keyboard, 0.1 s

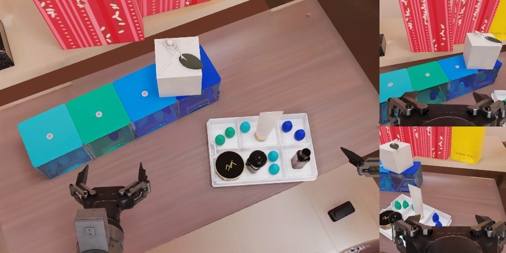R 356 835 303, -45 58 68, 84 0 55, 103. L -150 818 235, -4 57 82, 100 0 5, 103. Camera 1044, 0 93 36, 100 0 0

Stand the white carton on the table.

L> d4 r2 w4
